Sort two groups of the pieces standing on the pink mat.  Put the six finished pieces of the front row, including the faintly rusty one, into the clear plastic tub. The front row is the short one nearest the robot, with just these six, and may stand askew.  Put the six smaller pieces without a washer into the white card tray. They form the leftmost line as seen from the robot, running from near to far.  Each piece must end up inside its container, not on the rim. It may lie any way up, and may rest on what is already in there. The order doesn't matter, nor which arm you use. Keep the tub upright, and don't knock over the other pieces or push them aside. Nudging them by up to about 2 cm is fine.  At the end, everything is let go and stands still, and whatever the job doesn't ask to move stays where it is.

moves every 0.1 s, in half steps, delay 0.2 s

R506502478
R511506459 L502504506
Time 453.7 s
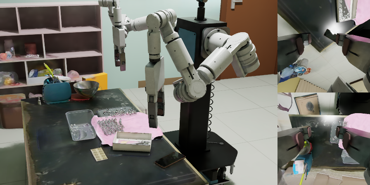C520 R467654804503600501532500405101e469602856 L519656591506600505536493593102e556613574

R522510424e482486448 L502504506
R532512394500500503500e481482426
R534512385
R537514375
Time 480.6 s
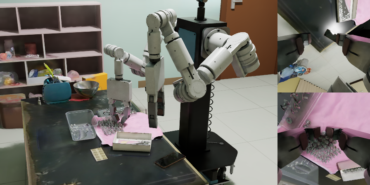C520 R469720720501600499588499453015e513652776 L519656591505600505536493593102e556613574

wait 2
R504498505
R506492511
R503470510
R501452507
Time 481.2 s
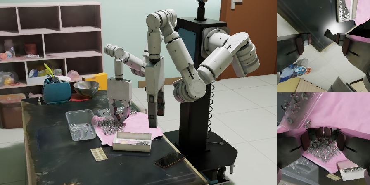C520 R470719721501600499588499452015e512650775 L519656591505600505536493593102e556613574

R471424482
R442402459
R445424459
R459458471
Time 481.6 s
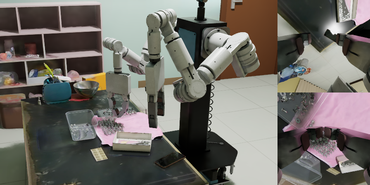C520 R465704718501600500588499452015e508644772 L519656591505600505536493593102e556613574

R479482486
R495494496
hold
hold
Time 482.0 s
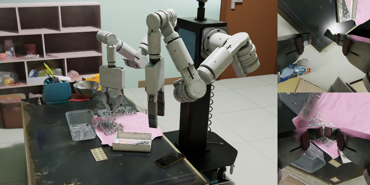C520 R459699715500600499588499452015e502635767 L519656591505600505536493593102e556613574

R481494495497500502500
R461490490495500506500
R430480481491500512500
R403472474487500515500
R391468474484500518500
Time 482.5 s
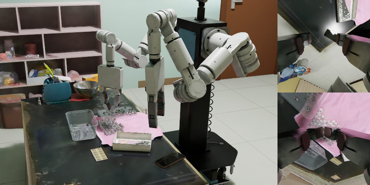C520 R451696712495600495588502452015e500633768 L519656591505600505536493593102e556613574

R387468472484500518500e464486525
R385472473485502517500e464484525
R383476474486502518500
R405514475488500514500
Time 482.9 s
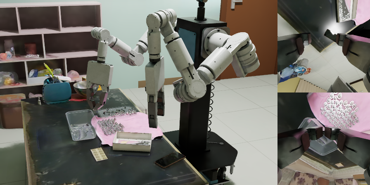C520 R426690705482597483587508452015e495631772 L519656591505600505536493593102e556613574

R426550477490500510500
R455584484495500504500
R477606487
R490590490
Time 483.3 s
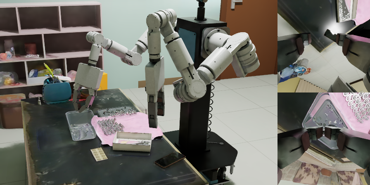C520 R409698700474593476586512451015e493632775 L519656591505600505536493593102e556613574

R496564495e501518517
R498542497e496512518
R496528501
R497514500
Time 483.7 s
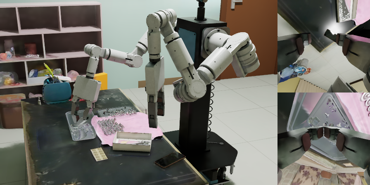C520 R407713698474594476587511451015e494636777 L519656591505600505536493593102e556613574

hold
hold
hold
R500498500498500501519
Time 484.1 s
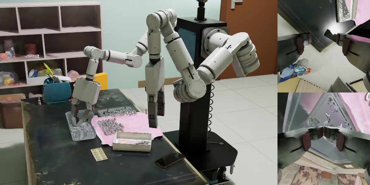C520 R407715698474594476586511451015e494636777 L519656591505600505536493593102e556613574

R500498500498500501519
R501498502
R500496500
R504474502
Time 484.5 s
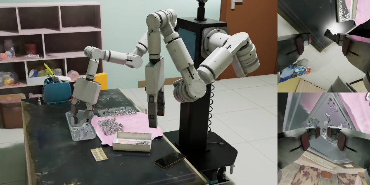C520 R407715698474593475586511451034e494637778 L519656591505600505536493593102e556613574

R506454505
R509418508
R514390512
R527392512504486502540
